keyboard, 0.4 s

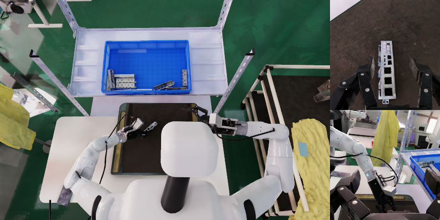R 68 866 346, -98 9 16, 15 -16 98, 94. L -112 1300 470, 56 66 49, 67 -2 -74, 56. Camera 1414, 0 91 42, 100 0 0

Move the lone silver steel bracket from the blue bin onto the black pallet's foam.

L> a9 r25 s8
